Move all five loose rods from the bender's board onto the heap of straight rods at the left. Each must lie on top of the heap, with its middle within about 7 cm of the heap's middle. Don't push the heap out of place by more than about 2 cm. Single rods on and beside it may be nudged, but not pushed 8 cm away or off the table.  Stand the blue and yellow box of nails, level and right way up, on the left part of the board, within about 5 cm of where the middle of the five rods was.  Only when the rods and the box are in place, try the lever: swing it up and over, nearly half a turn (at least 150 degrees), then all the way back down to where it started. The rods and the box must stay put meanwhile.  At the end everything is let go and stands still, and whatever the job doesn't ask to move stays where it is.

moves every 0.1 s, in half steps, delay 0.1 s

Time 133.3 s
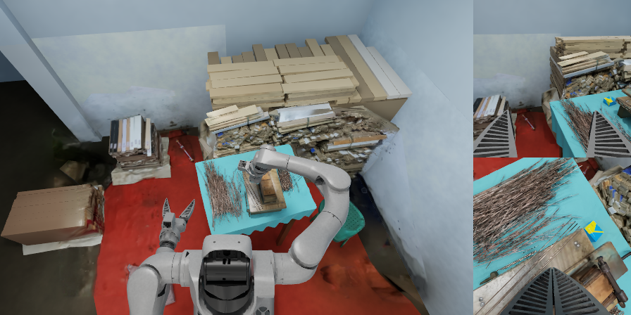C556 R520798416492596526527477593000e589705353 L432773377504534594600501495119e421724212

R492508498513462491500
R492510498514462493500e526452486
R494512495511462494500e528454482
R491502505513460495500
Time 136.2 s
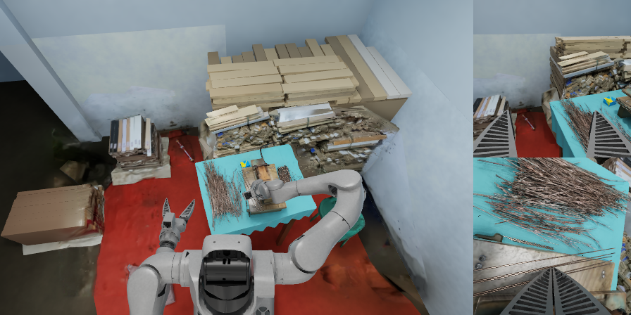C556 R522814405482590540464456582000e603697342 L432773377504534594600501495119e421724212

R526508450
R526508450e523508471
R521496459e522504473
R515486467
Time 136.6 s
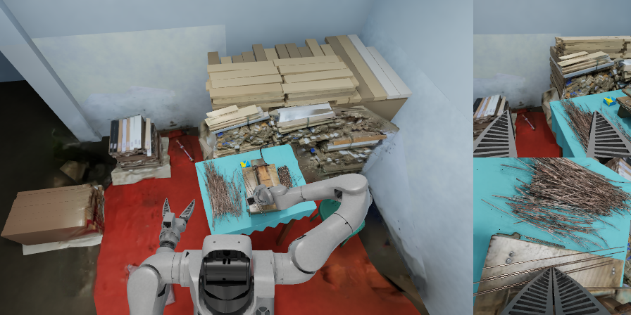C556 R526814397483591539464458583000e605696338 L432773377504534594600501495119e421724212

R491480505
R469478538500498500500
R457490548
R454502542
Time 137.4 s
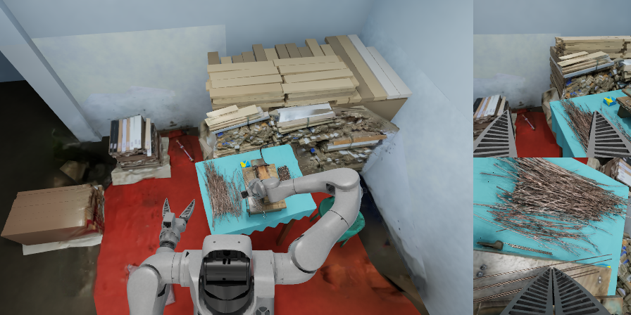C556 R518812405483591538463458583000e600697345 L432773377504534594600501495119e421724212

R508522473
R514522469
R516516466
R519512460
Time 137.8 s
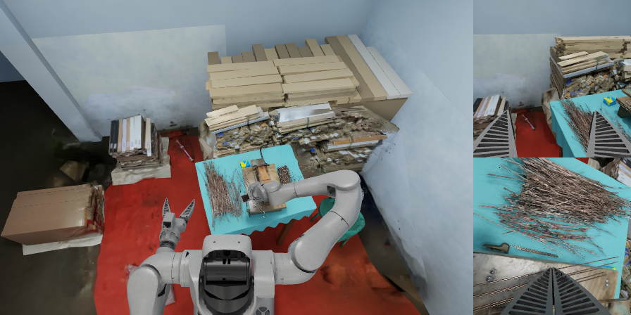C556 R519814401482590539463457582000e602699343 L432773377504534594600501495119e421724212

R521510455
R524508454e521510474
R524508454e521510474
R522508453
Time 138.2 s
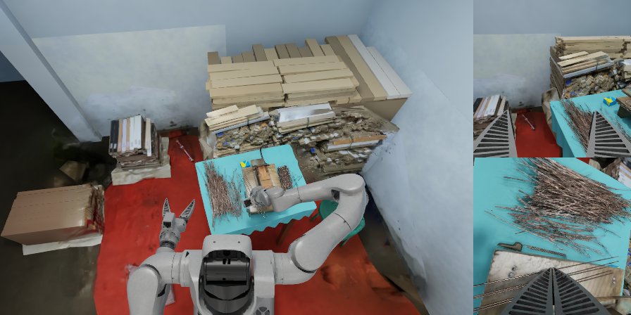C556 R522814395482590539463457582000e605699339 L432773377504534594600501495119e421724212

R518496462
R517486468
R511466485
R505450498
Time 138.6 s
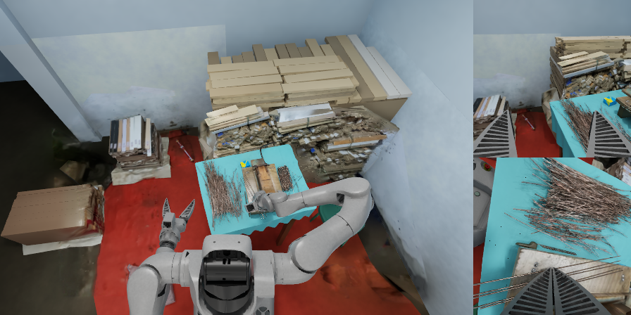C556 R524812388483591537463459583000e608698335 L432773377504534594600501495119e421724212

R503464504
R502484505
R502496501
hold
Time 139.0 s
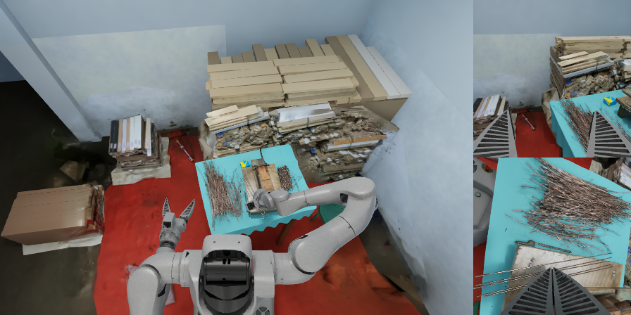C556 R524807389483591538463459583000e608696334 L432773377504534594600501495119e421724212

hold
hold
hold
R504500495497516501540
R507502490492530503540
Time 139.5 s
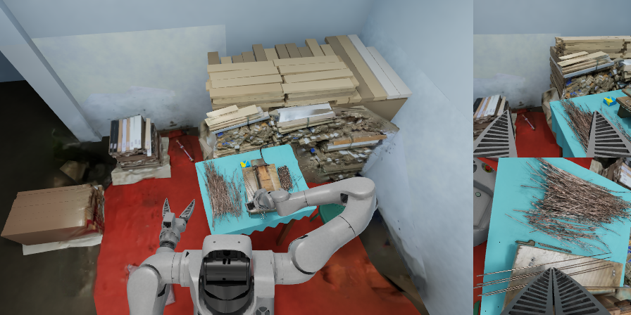C556 R524805390485591539470458586023e607699336 L432773377504534594600501495119e421724212

R515516474488534503540
R516520470485536504520
R516520470485536504511
R516522470486536502500e474532523
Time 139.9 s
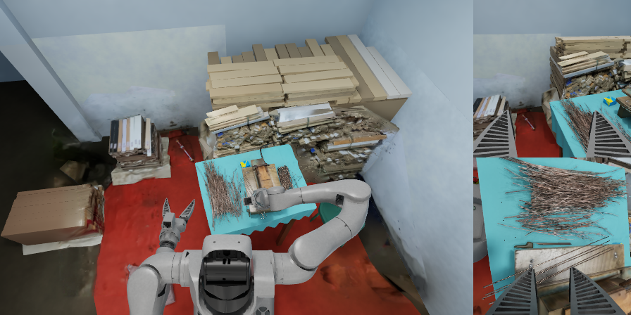C556 R526805388489593536491464593053e604706338 L432773377504534594600501495119e421724212

R517524468486536502500e474506528
R510506489489538504500
R504496500491540505500
R510508487489538504500e487488518
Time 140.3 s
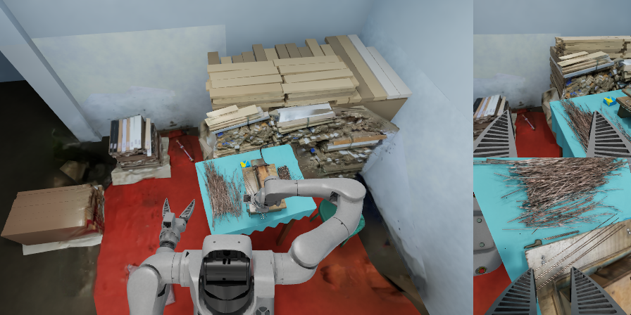C556 R528807382495596528516473595054e601709342 L432773377504534594600501495119e421724212

R510508487490536502500e493468514
R503494504494536504500
R502494505494536504500
R506502496493536506500
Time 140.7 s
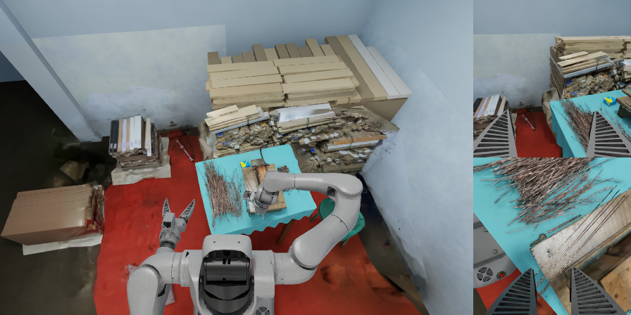C556 R530808378500598521540481590054e599705344 L432773377504534594600501495119e421724212

R509502495493536506500e506462501
R511504492491538505500e505456503
R504492506494538504500
R505496503494538504500
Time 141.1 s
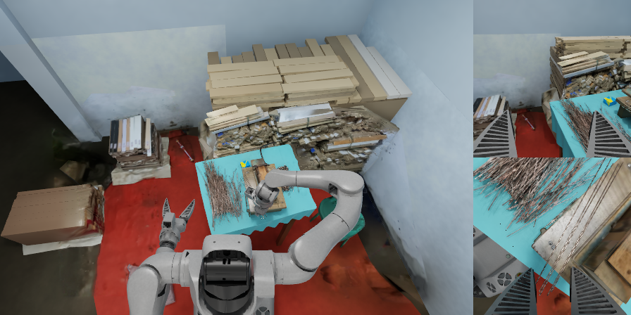C556 R531809375501599513562489577054e600700344 L432773377504534594600501495119e421724212

R509502495491536505500
R512504493491538505500e507468494
R510502498495524502500e502460501
R500492513499520502500
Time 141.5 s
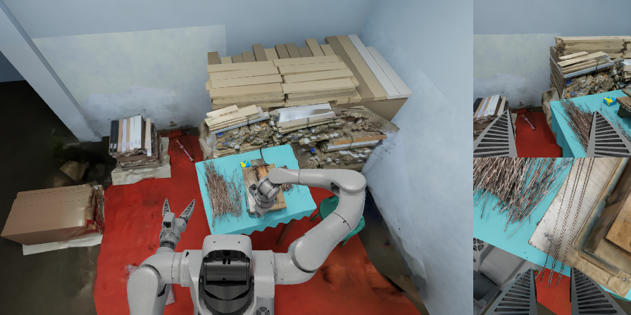C556 R533810372501600507578495562054e602697343 L432773377504534594600501495119e421724212

R504498502496522503500
R508504497495524502500
R509504495495524502500e501466498
R511504496495524502500e499458502
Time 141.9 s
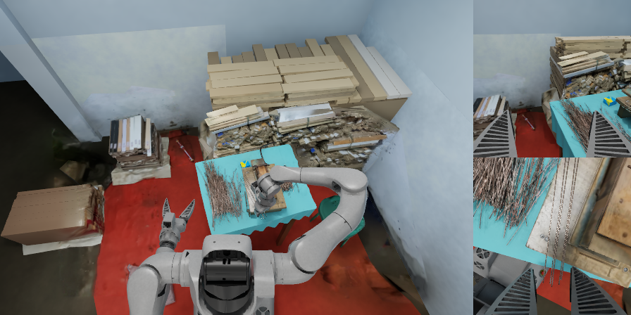C556 R534810369500600501587500550054e602694342 L432773377504534594600501495119e421724212

R505492509499524502500
R503496508500516500500
R505502504500506500500
R504504502e496484505
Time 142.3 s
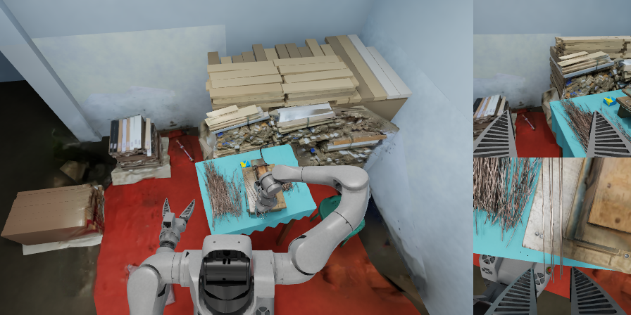C556 R534809370498600500591501541054e602689342 L432773377504534594600501495119e421724212

R504504502e496484505
R503498512
R503500508
R501502503
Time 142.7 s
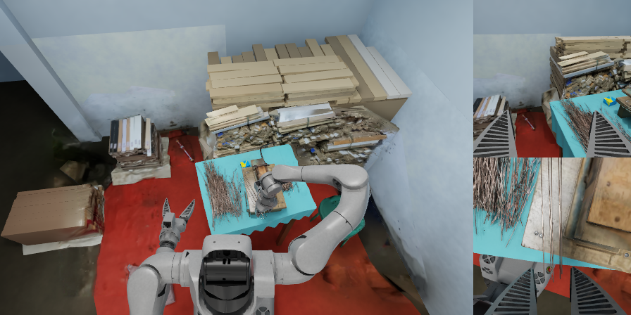C556 R534809370499600500591501541054e602688342 L432773377504534594600501495119e421724212

hold
hold
hold
hold
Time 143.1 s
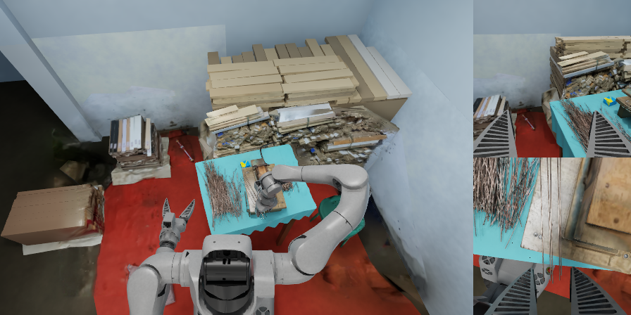C556 R534809370499600500591501540054e602688342 L432773377504534594600501495119e421724212

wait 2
R503510499
R504520497
R503516493e489486508
R501516494e488480512
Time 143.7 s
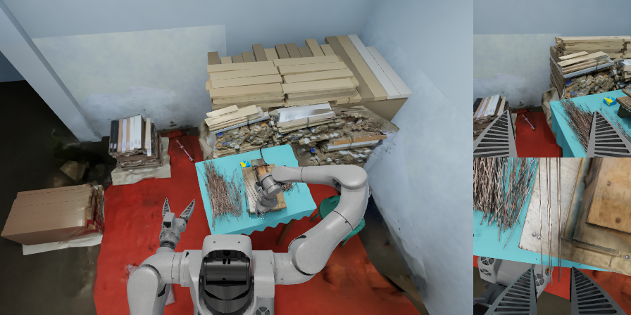C556 R535813369499600500592502540054e602688343 L432773377504534594600501495119e421724212

R498510508
R500512504
R500510500
R499510497e488488512
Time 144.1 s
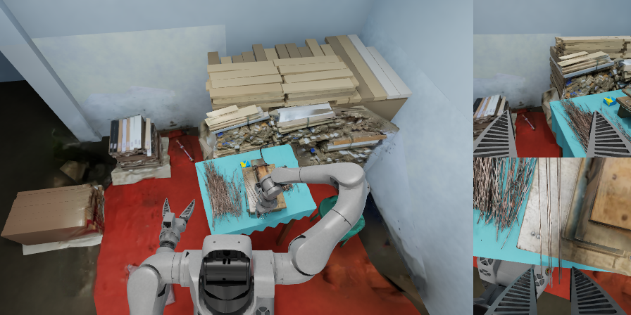C556 R535814370499600501591501541054e600686344 L432773377504534594600501495119e421724212

R501512498e485486513
R498506508
R499508506
R499510502
